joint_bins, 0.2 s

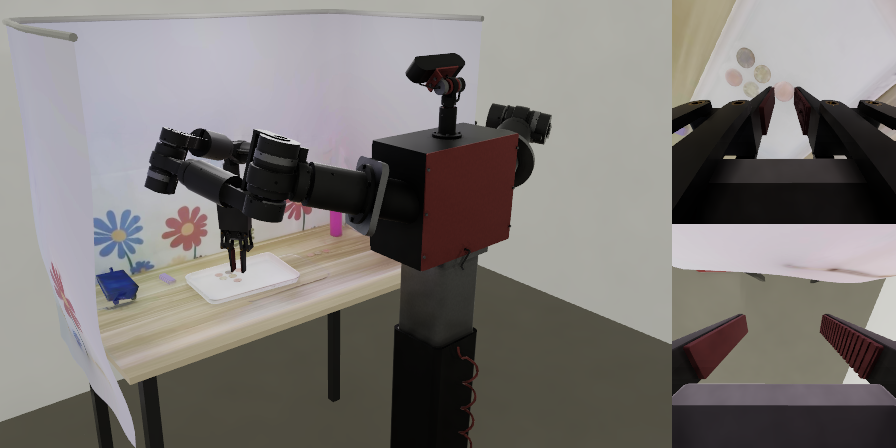R joints -76 33 110 -108 80 120 -50, 447 -439 140, 1 1 -100, 100 -1 1, 86. L joints -5 56 8 -75 -103 69 -6, 539 206 50, 2 -3 -100, -83 -56 0, 25. Camera -1043 1142 848, 72 -60 -34, -64 -77 0

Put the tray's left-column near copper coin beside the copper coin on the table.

128 128 128 128 128 128 128 255 123 135 127 122 132 122 112 62
